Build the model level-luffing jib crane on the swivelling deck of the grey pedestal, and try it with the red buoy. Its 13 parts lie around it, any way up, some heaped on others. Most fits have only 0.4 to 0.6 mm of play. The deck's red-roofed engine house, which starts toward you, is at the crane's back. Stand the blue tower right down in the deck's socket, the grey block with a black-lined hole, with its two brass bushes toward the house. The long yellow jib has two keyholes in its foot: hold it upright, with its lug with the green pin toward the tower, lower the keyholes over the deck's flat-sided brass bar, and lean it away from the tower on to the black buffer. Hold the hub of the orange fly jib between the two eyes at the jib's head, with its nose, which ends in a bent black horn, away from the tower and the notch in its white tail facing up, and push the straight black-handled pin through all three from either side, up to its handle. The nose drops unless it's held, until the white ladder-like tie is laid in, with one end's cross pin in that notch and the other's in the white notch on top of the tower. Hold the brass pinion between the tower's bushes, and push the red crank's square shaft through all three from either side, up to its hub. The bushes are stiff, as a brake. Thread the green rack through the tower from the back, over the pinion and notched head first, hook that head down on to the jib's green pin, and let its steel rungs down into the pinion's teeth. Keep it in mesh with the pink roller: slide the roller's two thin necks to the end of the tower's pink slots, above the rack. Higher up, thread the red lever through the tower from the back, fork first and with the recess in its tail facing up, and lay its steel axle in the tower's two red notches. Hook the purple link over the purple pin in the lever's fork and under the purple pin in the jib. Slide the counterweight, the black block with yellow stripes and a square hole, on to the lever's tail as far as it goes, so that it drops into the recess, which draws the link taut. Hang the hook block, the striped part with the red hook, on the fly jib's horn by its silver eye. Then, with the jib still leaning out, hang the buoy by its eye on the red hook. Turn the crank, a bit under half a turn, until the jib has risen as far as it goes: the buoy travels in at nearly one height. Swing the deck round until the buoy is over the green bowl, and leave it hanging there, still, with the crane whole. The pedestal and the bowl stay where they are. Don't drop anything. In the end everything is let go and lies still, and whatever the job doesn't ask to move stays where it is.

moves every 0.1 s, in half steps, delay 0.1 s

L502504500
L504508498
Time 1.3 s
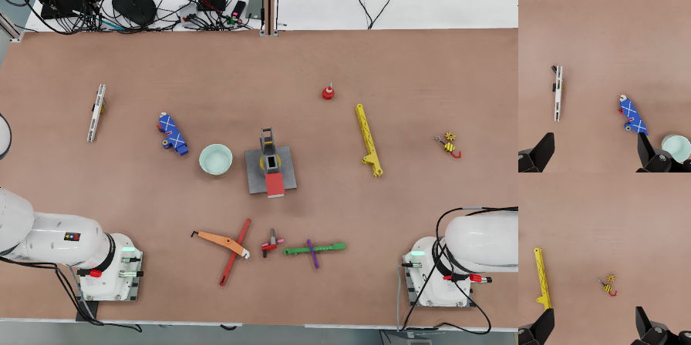C568 R661643412502600502600498501089e634598297 L373655433503600504600497501088e366600312

L516532494500492500500
L526554487500486500500
L547594475498478500494
L563624458498472500494
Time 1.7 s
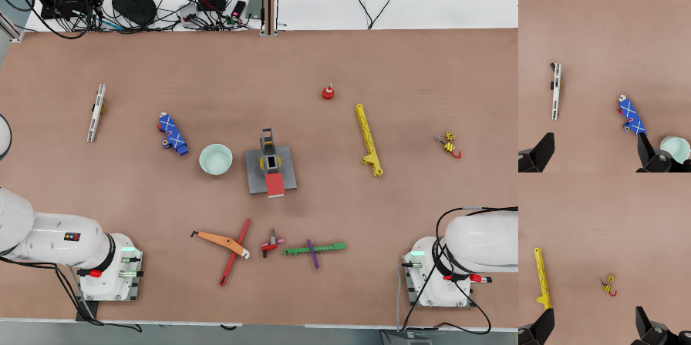C568 R661643412502600502600498501089e634598297 L374659433503600503600497505088e367600312

L574650440498468500488
L578662426500466502494
L576666420500466502488
L572666418502468502494
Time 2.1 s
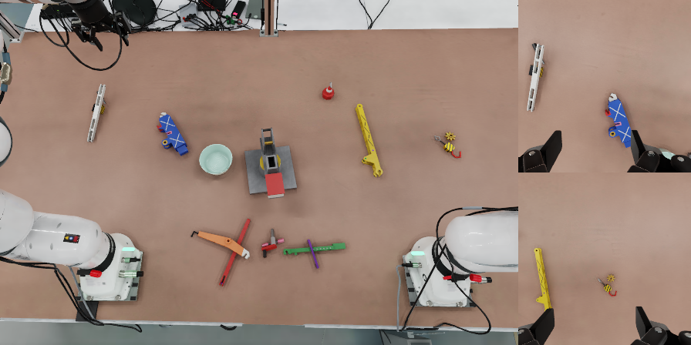C568 R661643412502600502600498501089e634598297 L385683428502600500598498521076e368600310

L568666420502470502490
L566664424502472504500
L564658424502474504500
L562654430502474504500
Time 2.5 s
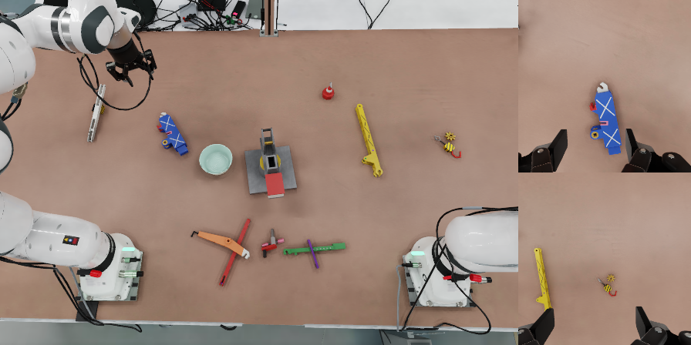C568 R661643412502600502600498501089e634598297 L397710417502600499593499536066e370599309

L552642436502478504500
L544630441502480504500
L533612451502484504500
L525596457504488504500
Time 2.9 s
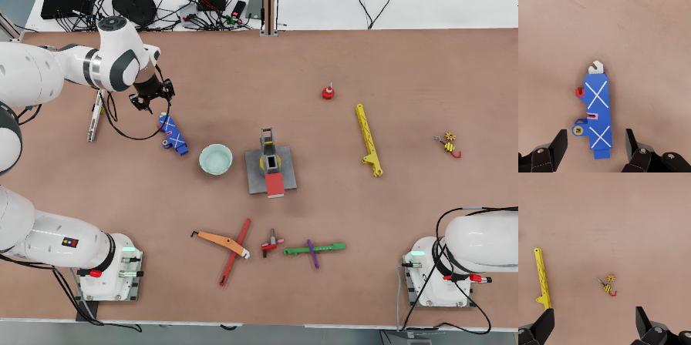C568 R661643412502600502600498501089e634598297 L405732406501600499589500546066e373601312

L515578472504492502500
L509566482504494502500
L506546492
L504530500
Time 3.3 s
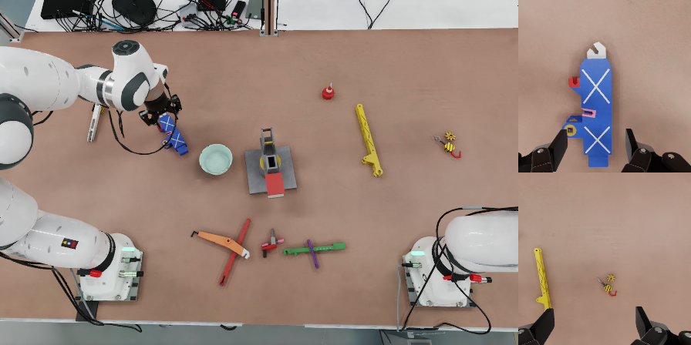C568 R661643412502600502600498501089e634598297 L407744401501600499586500550066e375602317

L504514502
L504504504
L504500504
L504498504
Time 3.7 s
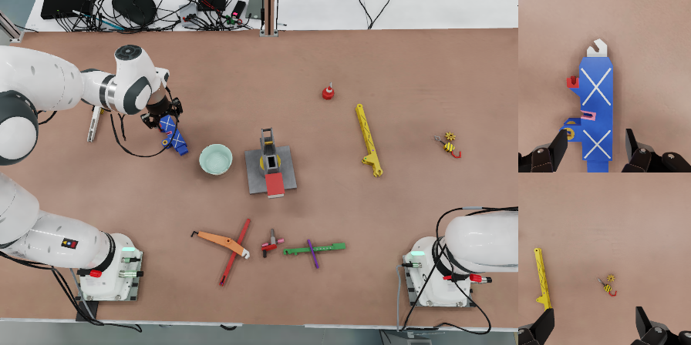C568 R661643412502600502600498501089e634598297 L407747401501600498586500551066e375603319

L504498504
hold
hold
hold
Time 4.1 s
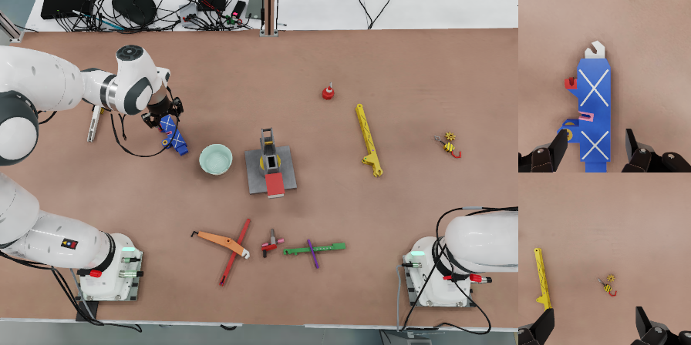C568 R661643412502600502600498501089e634598297 L408747402500600500586500551066e375603319

hold
L496500498
L496500498
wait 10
L498500500
L496502502
L490514508
L484526514
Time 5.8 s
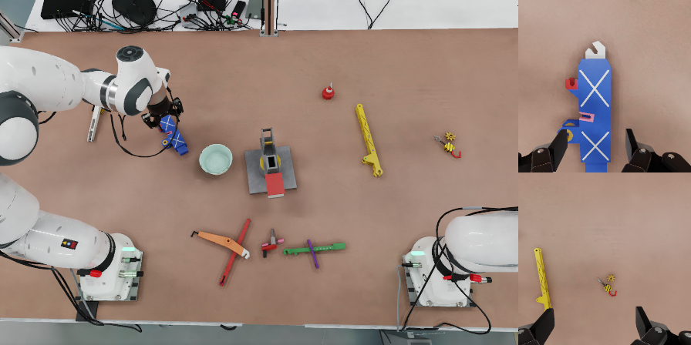C568 R661643412502600502600498501089e634598297 L408747402500600500586500551066e375603319

L481540519
L481554521
L485562518
L490564516
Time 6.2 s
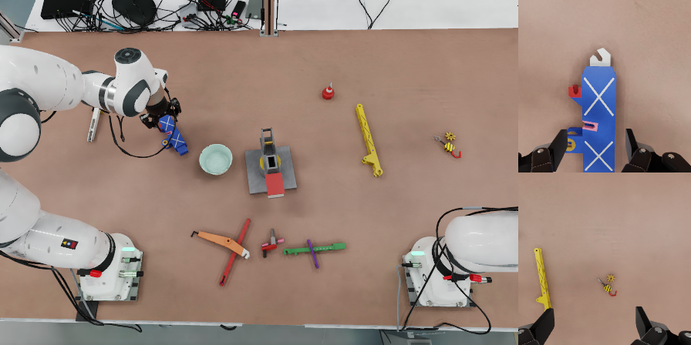C568 R661643412502600502600498501089e634598297 L405750403500600501585500552066e376604321

L496564514
L500558514
L500546516
L500538516
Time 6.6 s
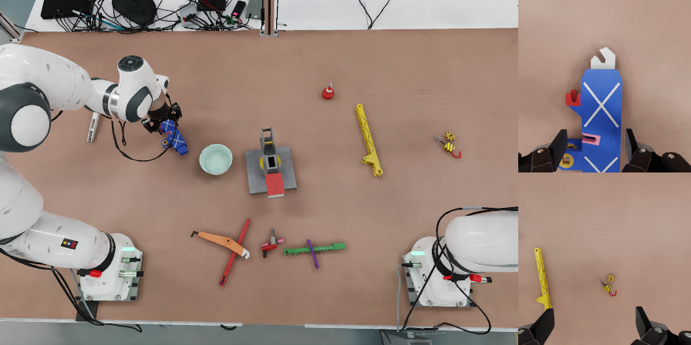C568 R661643412502600502600498501089e634598297 L404757403500600501585500552066e377607326

L501534518
L503532518
L503528518
L503528518
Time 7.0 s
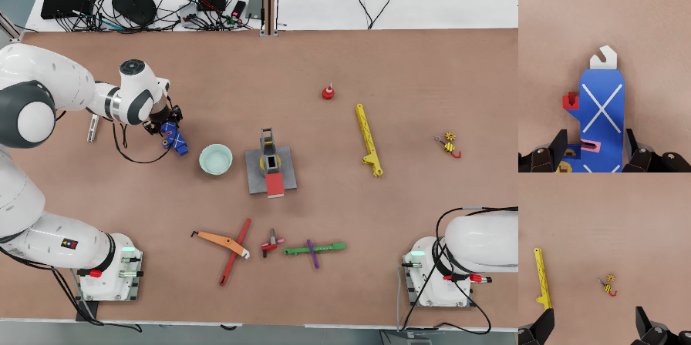C568 R661643412502600502600498501089e634598297 L404760403500600501585500552066e377608328

L503530518
L503530518
L503530518
L503526518
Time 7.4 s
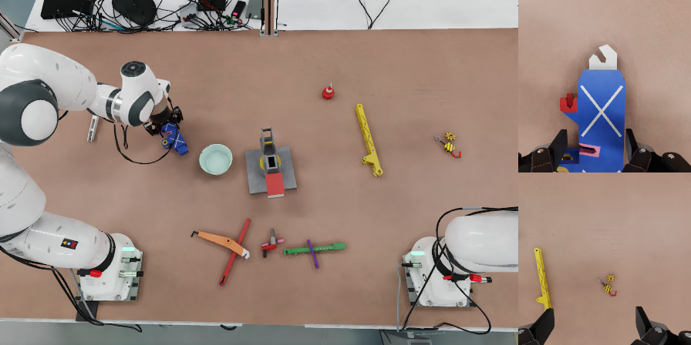C568 R661643412502600502600498501089e634598297 L404762403500600501586500552066e377609330

L503522518
L502518516
L502516516
L502514514
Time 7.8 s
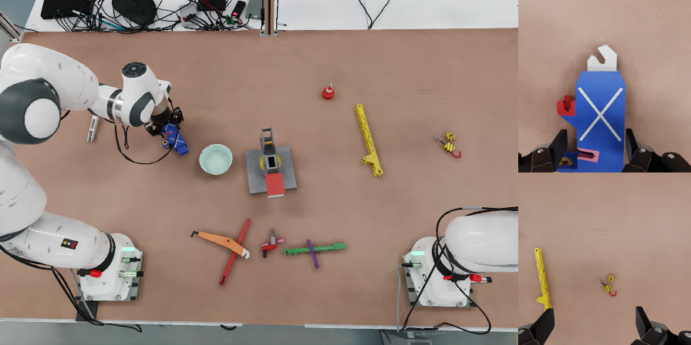C568 R661643412502600502600498501089e634598297 L404764403500600501586500552066e378610331

L502512510
L500506506498502500460
L500502502498500500460
L498496498498500500460
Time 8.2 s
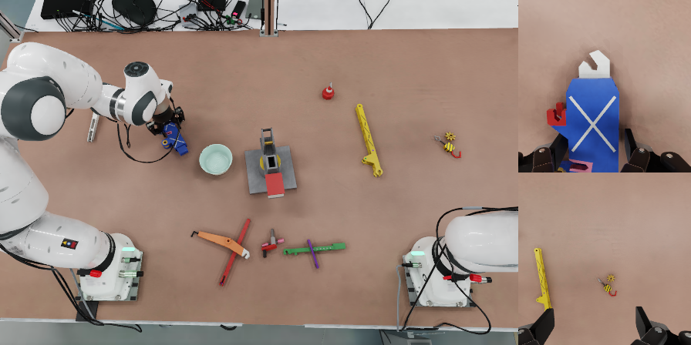C568 R661643412502600502600498501089e634598297 L404766405500600500586500551055e378612333

L498494496498500500460
L500494494498500500460
L500494494498500500460
L502494494
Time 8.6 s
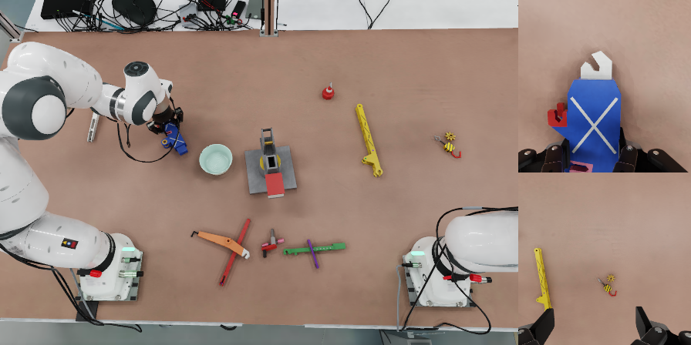C568 R661643412502600502600498501089e634598297 L404766406500600500586500551047e378612334

L502494494
L502494494
L502494494
L502496496
L502496496
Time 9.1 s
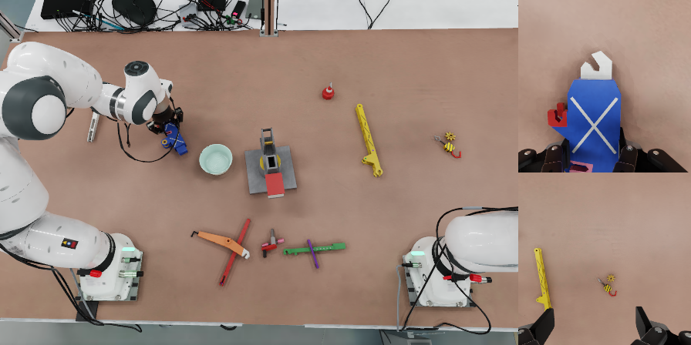C568 R661643412502600502600498501089e634598297 L404766405500600500586500551047e378612334

L502496496
L502496496
L500496498
L500496498
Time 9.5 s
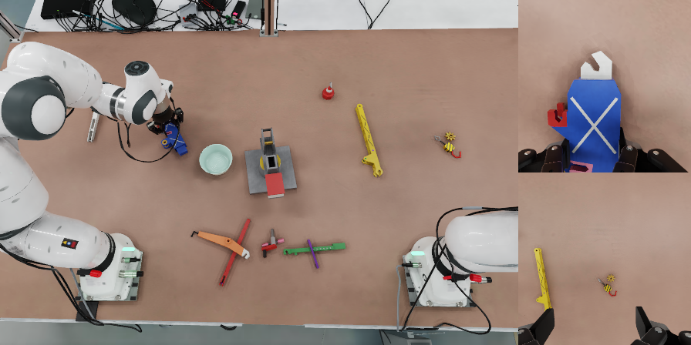C568 R661643412502600502600498501089e634598297 L404766405500600499586501550047e378612334

L500496500
L500496500
hold
hold
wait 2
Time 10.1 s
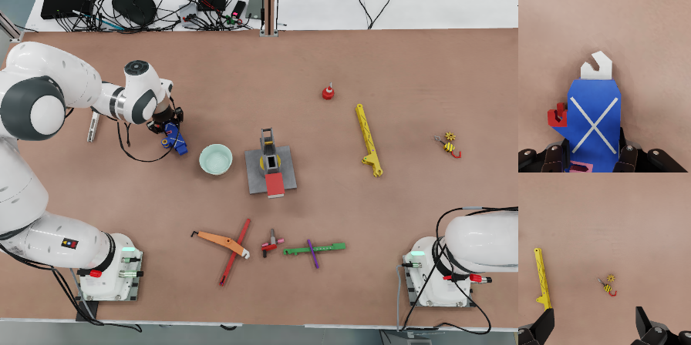C568 R661643412502600502600498501089e634598297 L404765405500600499586500550047e378612333

L498500496
hold
hold
hold
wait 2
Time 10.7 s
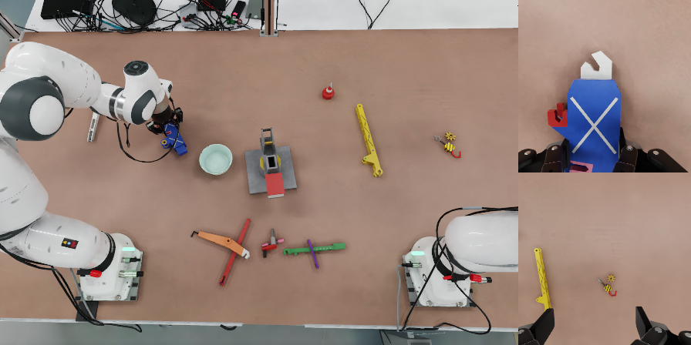C568 R661643412502600502600498501089e634598297 L404765405500600499586500551047e378611333

hold
L502498500
L502486500
L502472502
L502442500
L500418496
L498386488500506500490
L493366480500510502490
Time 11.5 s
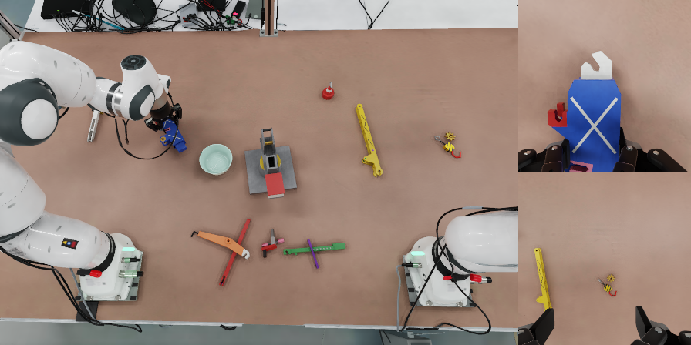C568 R661643412502600502600498501089e634598297 L404758405500600499586500551047e377608328

L503348464502520502490
L513340452502528500490
L554350444502538500490
L588364441502546500490
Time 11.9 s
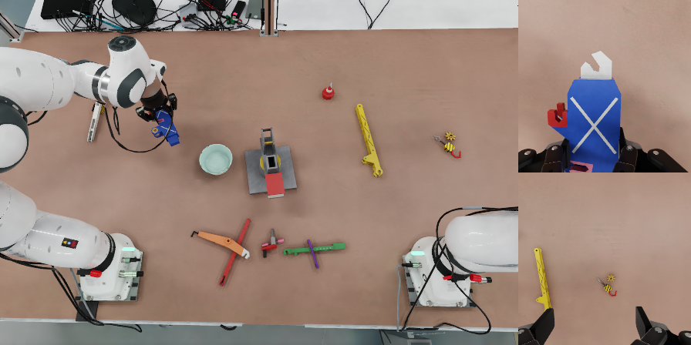C568 R661643412502600502600498501089e634598297 L406737401500600500591500542047e374601312

L634394446502554500490
L667418451500558498490
L689442454498560498490
L697456460498558500490
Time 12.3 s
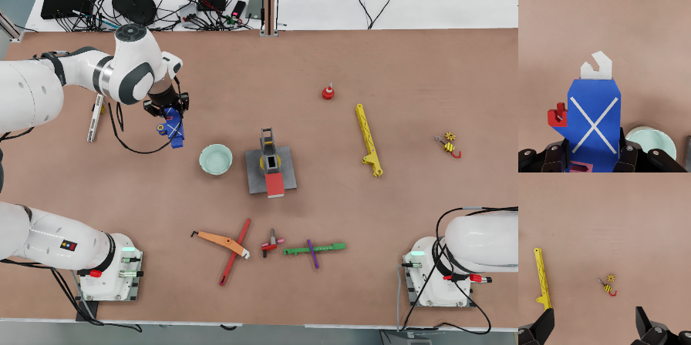C568 R661643412502600502600498501089e634598297 L424719391500600501599500517047e373597298

L699466458498556500490
L701476454496556500490
L698486446496554500490
L698494440496554500490
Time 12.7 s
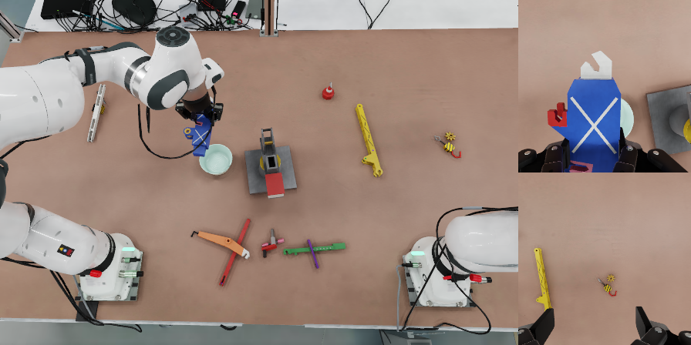C568 R661643412502600502600498501089e634598297 L452712380501600502599499487047e377598297

L692500432498552502490
L688502424498552504490
L682506417500552504490
L679508411500550504490
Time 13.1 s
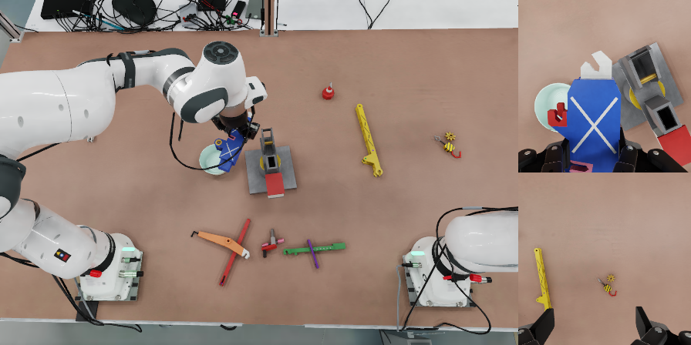C568 R661643412502600502600498501089e634598297 L478711364502600500592498462047e384600301

L675514403500550502490
L671520397500548502490
L669532393500546502490
L667540391500544502490
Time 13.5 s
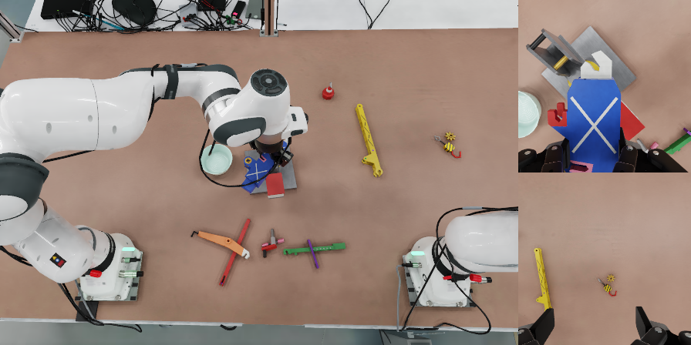C568 R661643412502600502600498501089e634598297 L501711344502600500579498439047e394603305

L665562397500540502490
L663580405500538502490
L656612437500528502490
L649636468500522504490
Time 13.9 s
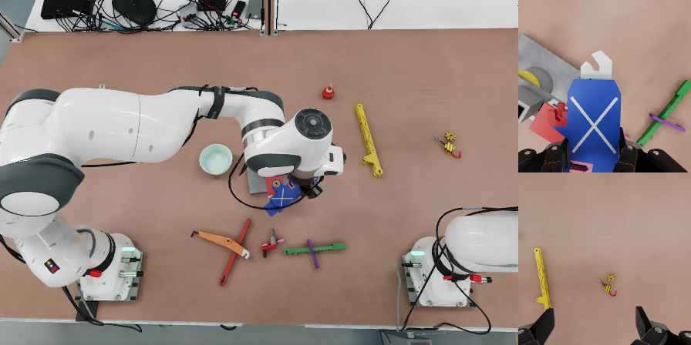C568 R661643412502600502600498501089e634598297 L520717324502600500563498422047e407611309

L630656508502512504490
L613666539
L592658551
L578644554
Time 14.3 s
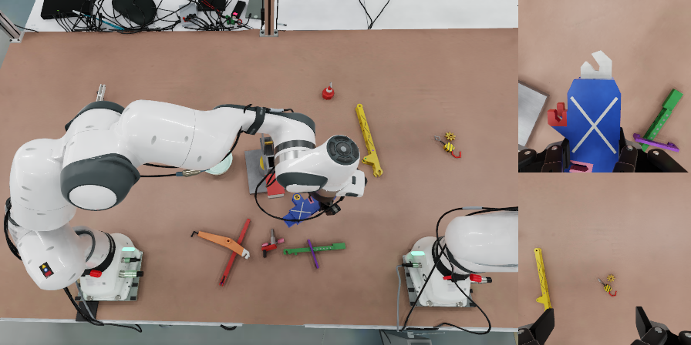C568 R661643412502600502600498501089e634598297 L535735320500600498556498417047e422626314

L563622544506498498490
L553608534506500496490
L541594527508502496490
L535588523508502498490
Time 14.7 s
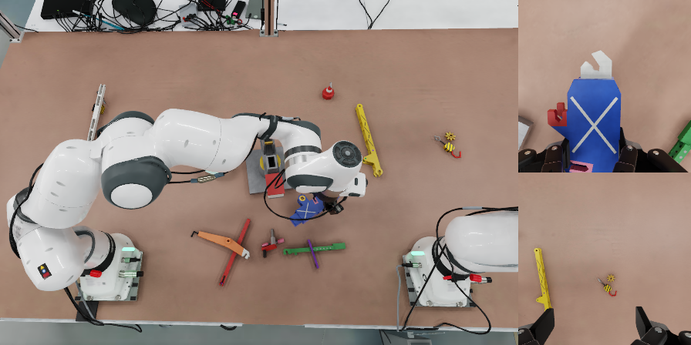C568 R661643412502600502600498501089e634598297 L540751324500600497557498418047e430638318

L529578519508502498490
L527570519508502498490
L525562519508502498490
L525556519508502498490
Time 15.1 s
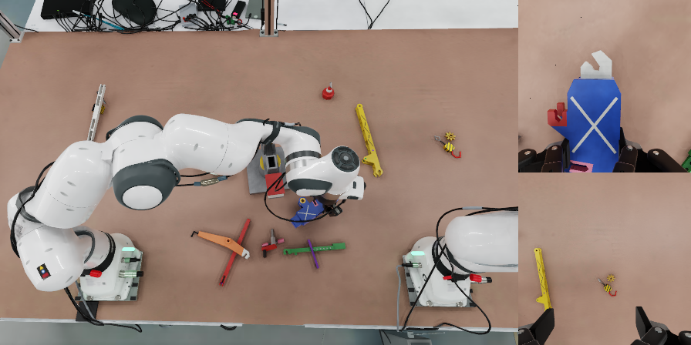C568 R661643412502600502600498501089e634598297 L541758324500600497557497418047e432642318

L523548519508502498490
L523544519508502498490
L523540517510502498490
L523538517510502498490
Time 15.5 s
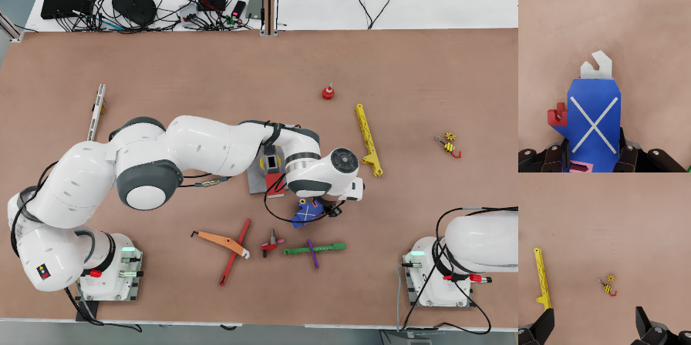C568 R661643412502600502600498501089e634598297 L541761324500600496557497418047e433644318

L523536517508500498490
L523536517508500498490
L521536519508500498490
L521536517508500498490
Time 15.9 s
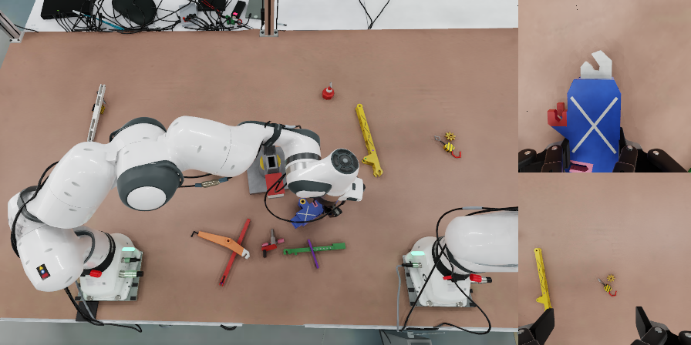C568 R661643412502600502600498501089e634598297 L541761325500600497556498417047e433644318

L518534513506500498490
L516524508
L510512504
L506500504
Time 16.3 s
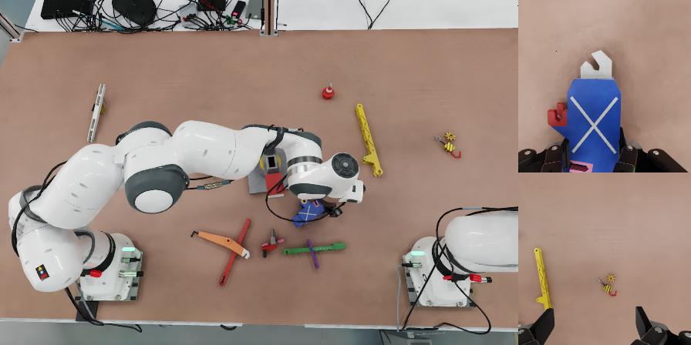C568 R661643412502600502600498501089e634598297 L544766326501600500555499417047e435648318

hold
L494498502
L494498500
L494498500
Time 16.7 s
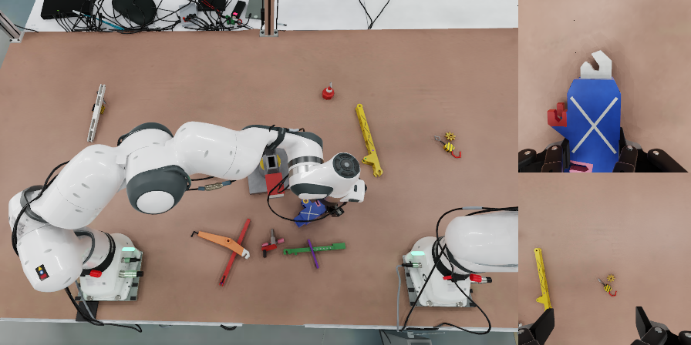C568 R661643412502600502600498501089e634598297 L544766327501600500556499417047e435649318

L494498500
L494498500
L494498500
L494498500
L494498500
L494498500
L494498500
L494498500
L494498500
L494498500
L494498500
L494498500
L494498500
L496500500
L500500500
L500500500500500500515
L500498500500500500515
L500498500500500500515
L502498498500500500509
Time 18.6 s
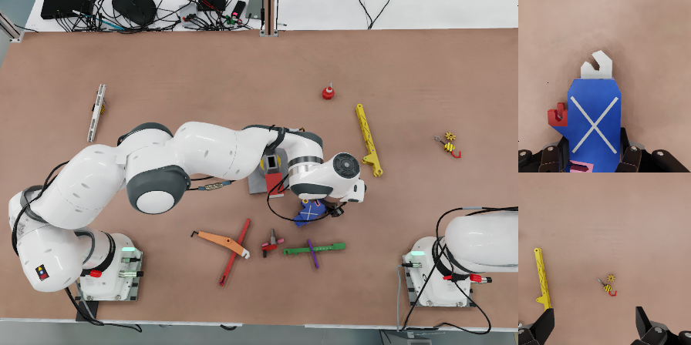C568 R661643412502600502600498501089e634598297 L544766327501600500556500417057e435649318

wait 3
R496502500 L502498498
R494504500500498500500 L502496498
R472514503500488500500 L502486498
R450524505500480500500 L502478498
R410542507500462500500 L500458498
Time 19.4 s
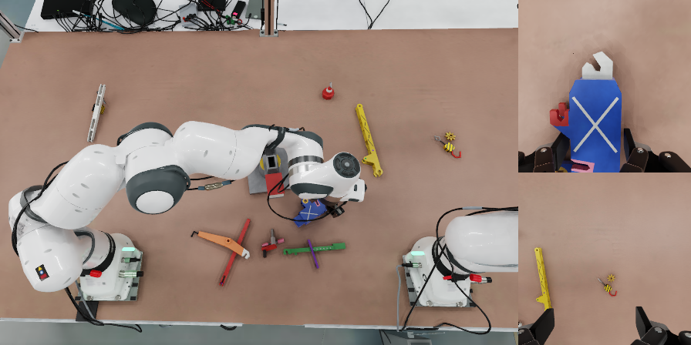C568 R660643412502600502600498503089e633598297 L544765327501600501556500417062e435648318

R380558506500450500500 L498440498498498500500
R354572492500438500500 L494426506496488500500
R339580479502432500500 L488416514492478500500
R335582461502428500493 L477416535486454500500
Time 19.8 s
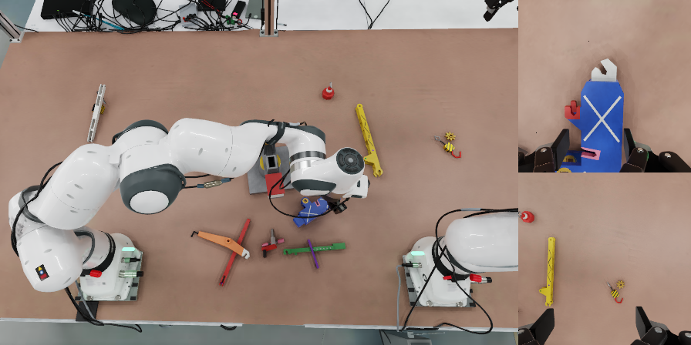C568 R643652415501600501596499527089e631598297 L545757329501600503558502419062e434644317

R336584445504426500493 L468420553482436503500
R342584431504426502491 L460422571478420503500
R346586423504426502500 L458424579476410503500
R351590416502428502494 L456420579474404503500
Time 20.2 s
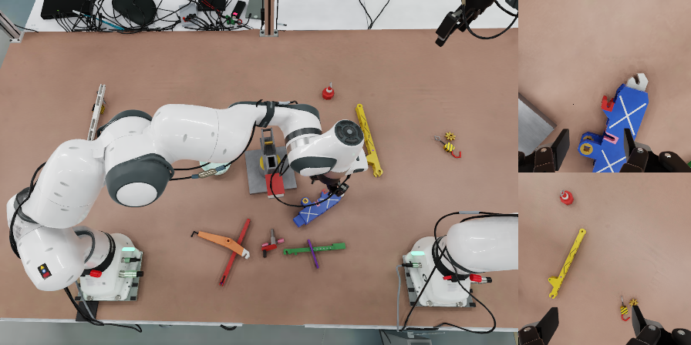C568 R617665411502600500580499560081e627597292 L540744338499600497581499441062e429638319

R353592412502428504500 L458416575472402503500
R357596408502430504494 L454412567470402503500
R363598404502432504500 L452408561470402503500
R371600398502436504495 L446408554468404501500
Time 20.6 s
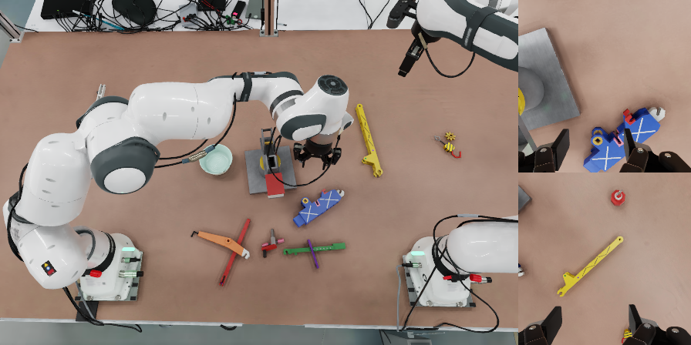C568 R593680400502600500553499585075e625597287 L533731352502599486599497489062e422632324

R375600394502438504500 L439408548466404501500
R383602389502440506495 L429410542464404501500
R389602385502440506500 L421410538464404503500
R398604379502442504500 L415412535462406503500
